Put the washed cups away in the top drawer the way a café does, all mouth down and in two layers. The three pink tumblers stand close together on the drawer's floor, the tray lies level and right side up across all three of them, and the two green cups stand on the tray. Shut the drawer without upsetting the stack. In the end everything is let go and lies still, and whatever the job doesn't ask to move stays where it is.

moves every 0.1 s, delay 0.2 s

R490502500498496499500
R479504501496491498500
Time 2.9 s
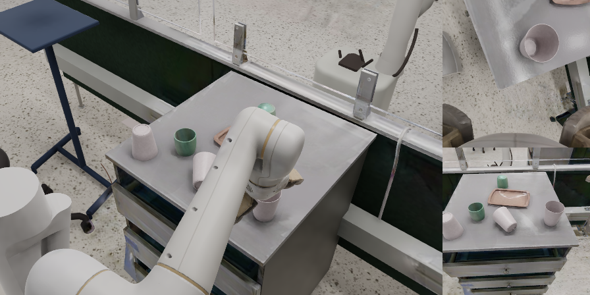C542 R528690415505596529417520448181e457648333

R464506501493485497500
R455509501491481496500
R444511501490476495500
R436513501488473494500
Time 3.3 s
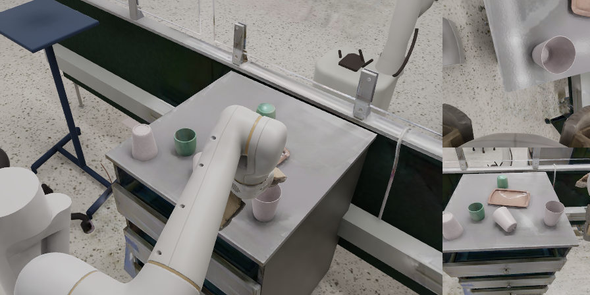C542 R518693416504597523426518435181e453648331

R433516501487472493500
R434518502487472493500
R439526507486471492479
R444533512485470492479
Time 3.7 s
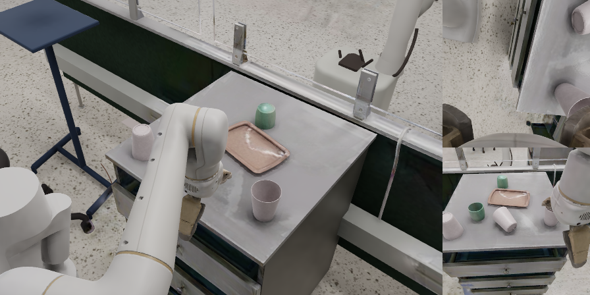C542 R493699417506600508458509410181e446647329

R454544518484470492465
R464550522483471492475
R471556526484471492465
R474559528485471492477
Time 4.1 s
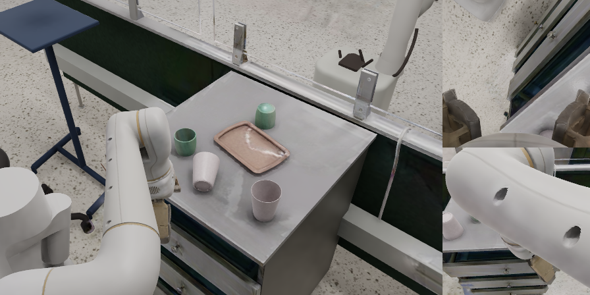C542 R472715422518598491498491400145e448647334

R477561528486470492467
R478562527487469492477
R481563525489468491467
R483564525490468491477
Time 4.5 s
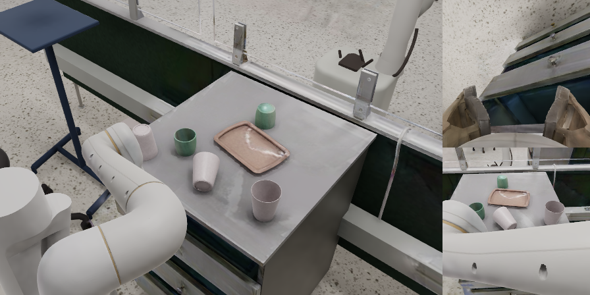C542 R463735432534592483531472409107e460648352

R488559521491473493475
R493554518492477495485
R504542513495486497492e502507545
R511533508497493499500e499504530
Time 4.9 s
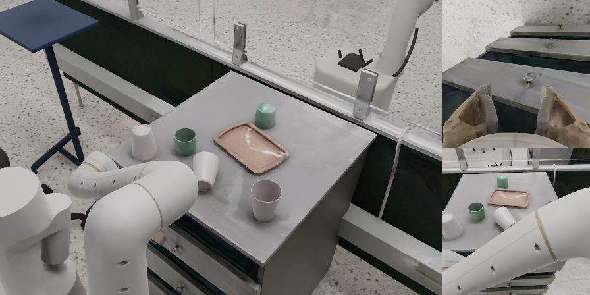C542 R458762442554584491562454437065e469653382

R519526507499497499500
R522528505
R519524502
R514518500
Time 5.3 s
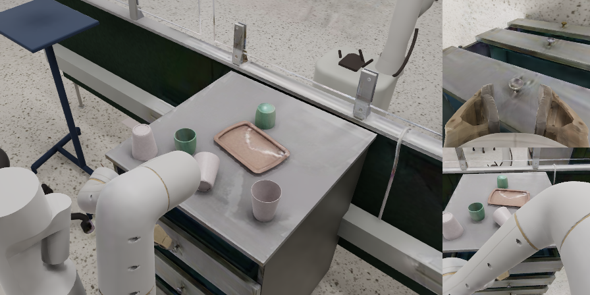C542 R463775446556582494567450445061e470655394

R507509499499501500460
R503504499499501500460
R501501500500500500460
R500500500500500500473
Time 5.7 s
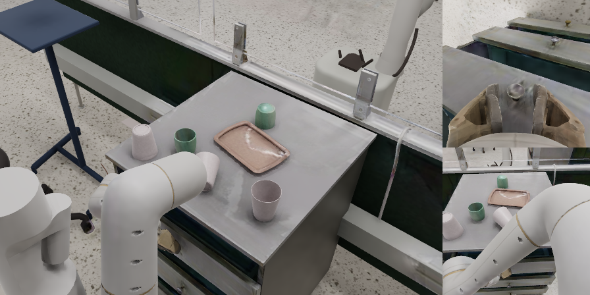C542 R467781446556582493567450445037e472657397

R500500500500500500476
R500501500500500500476
R500501500500500500476
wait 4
R494500493
R487500485
R477500473
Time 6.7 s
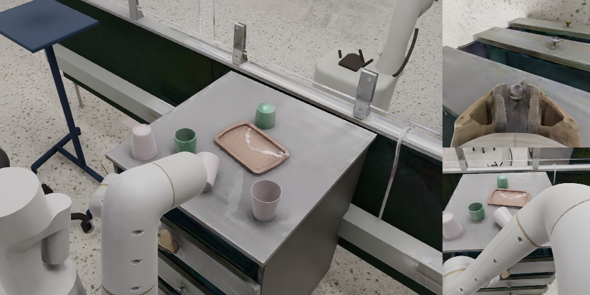C542 R467781446556582493567450445025e472657397

R472500467
R468500462
R466500460
R465500459
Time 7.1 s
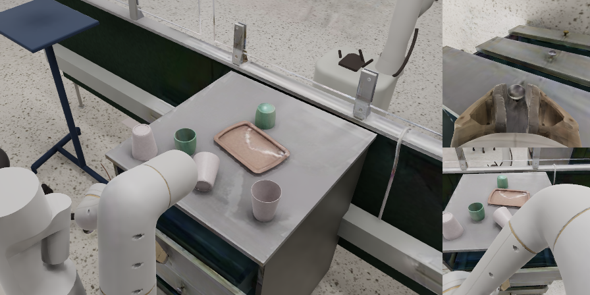C542 R459781435557582493566449445025e469656395

R465500459
R465500459
R465500459
R468500463
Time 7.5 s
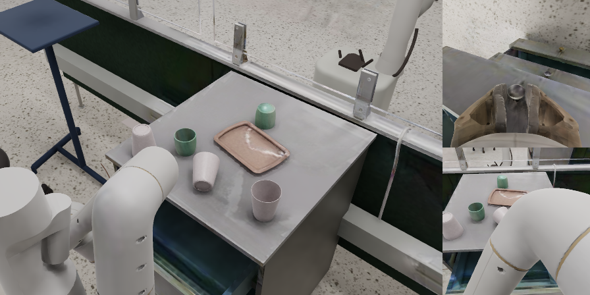C542 R445781419557582493566450444025e464654394

R470500466
R476500473
R481500479
R490500490
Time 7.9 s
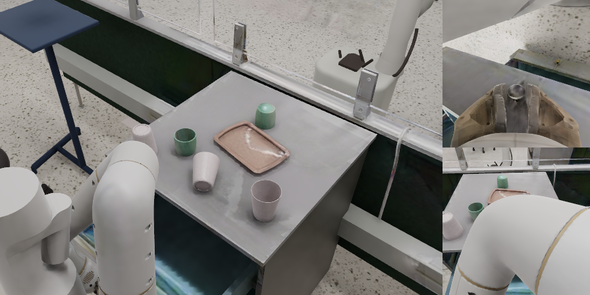C542 R433781404557582493566450444025e459655399

R496500496
hold
hold
hold
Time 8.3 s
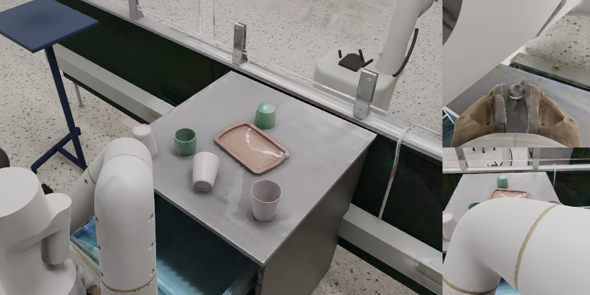C542 R429781400557582493566450444025e457656403

hold
R499500500500499500530
R499500500500500500530
R499500500500500500524
R500500500500501500506
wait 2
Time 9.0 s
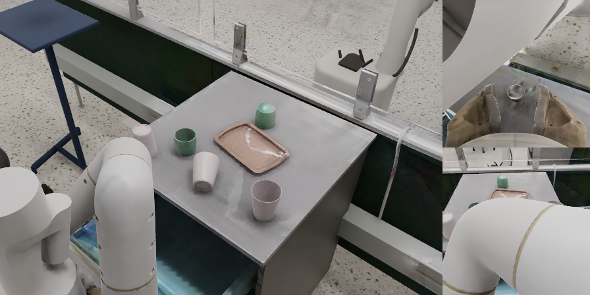C542 R429781400557582493567450445053e457656403

hold
R495490503
R491480506
R486467510
R482459513
R478454515500501502506
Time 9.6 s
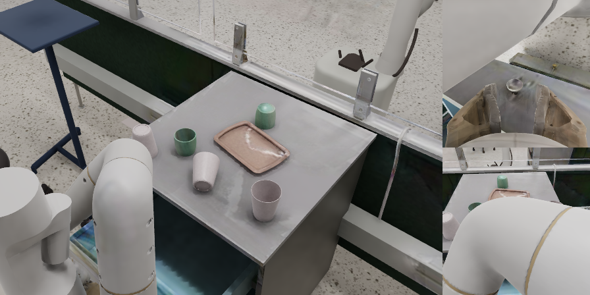C542 R427777401556583492567450446054e457655400

R476453515498501504506e499489467
R478458514492502510519
R479465514487501516516
R492472517489502517520
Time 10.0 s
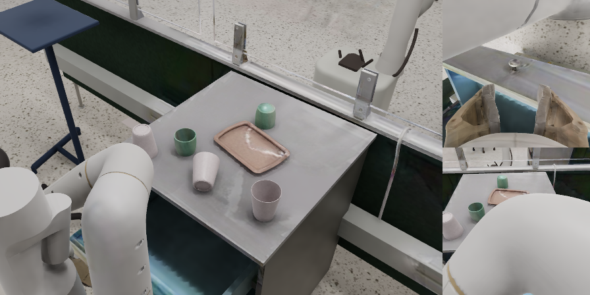C542 R416758407551585488570451448062e458651386

R502478520492500517513
R518480529498498516518
R530481537503496515512
R543480542509496512516
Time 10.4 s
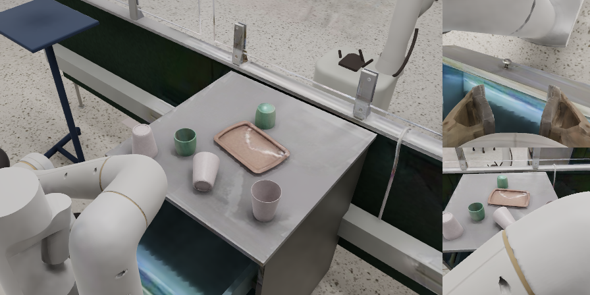C542 R413747415530592476582462458088e460649372

R549481544513495511511
R554478540517494509513
R556475536519494507508
R558470530522494504500e480498452
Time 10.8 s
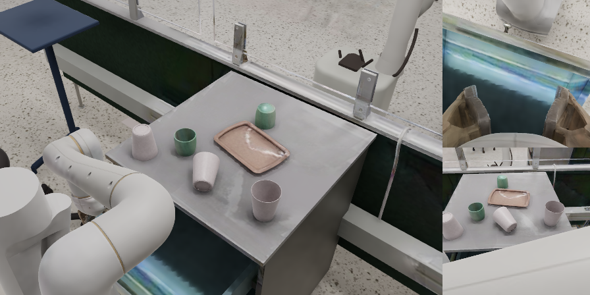C542 R427740430515598487591482463106e458648356

R559468526523494503500e480500455
R558464522525493501500
R559463519527494500500
R560465518527494498500
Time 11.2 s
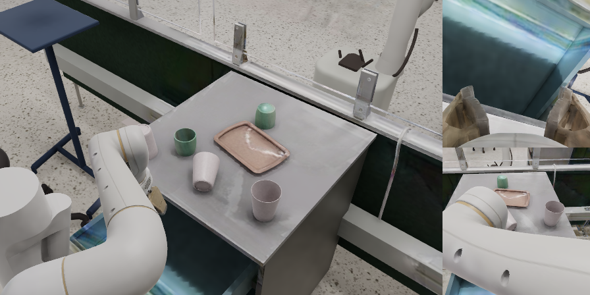C542 R453728446504597523597502474113e450647335

R560466518527495496500
R553472517524495494500
R546476516521496493500
R534483513516497494500
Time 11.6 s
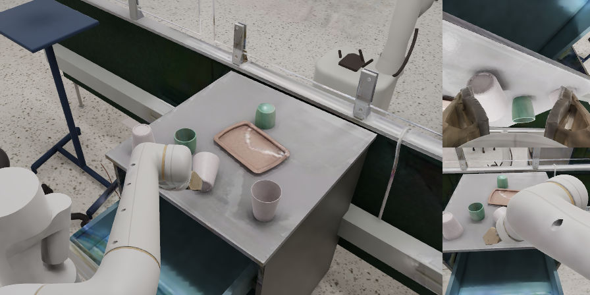C542 R476713456503580560599506487113e443648325

R525489510512498494500
R512496506506499497500
R503500501
hold
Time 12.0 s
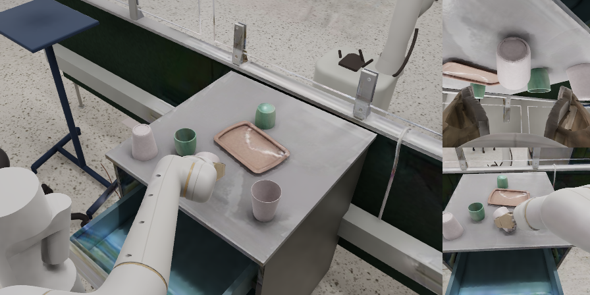C542 R489706461507565576600500492113e444648323

hold
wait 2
R500509503
R500517507
R500526512
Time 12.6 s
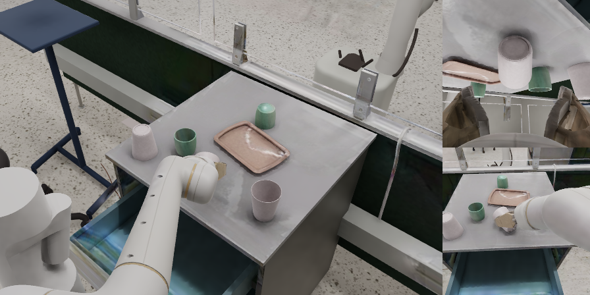C542 R490706461506564576600500492113e444648323

R500532515
R499532514
R499529512
R500522509
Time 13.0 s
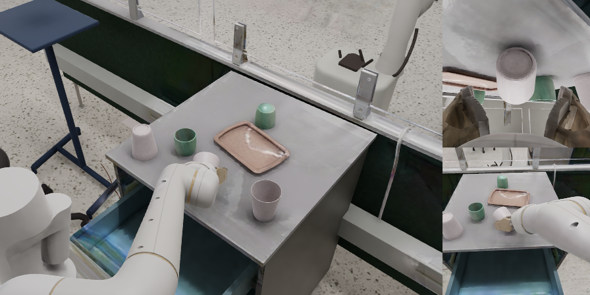C542 R490716466507564577600500492113e449647328

R500517506
R500509503500499500460
R500504501500499500460
R500501500500500500460
